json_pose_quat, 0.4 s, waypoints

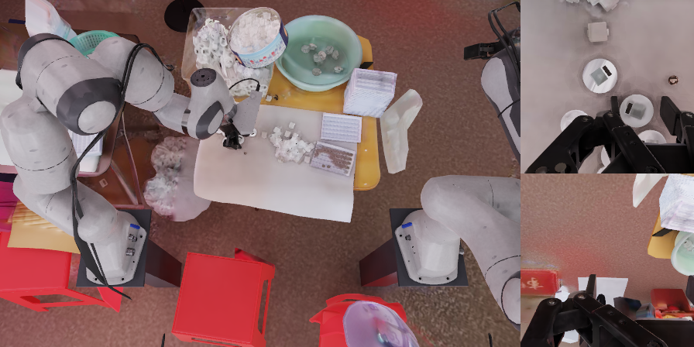R 352 -524 396, 48 2 -88, -3 100 1, 87. L 309 98 20, -5 -21 -98, -97 22 1, 46. Camera -265 11 1217, 36 2 -93, 0 -100 -2
{"right": {"position": [0.352, -0.524, 0.396], "rotation": [0.249, -0.012, 0.968, 0.009], "gripper": 0.087}, "left": {"position": [0.309, 0.098, 0.020], "rotation": [0.087, 0.620, -0.777, 0.066], "gripper": 0.046}}

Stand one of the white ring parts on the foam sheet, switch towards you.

{"left": {"position": [0.313, 0.102, 0.018], "rotation": [0.081, 0.618, -0.779, 0.062]}}
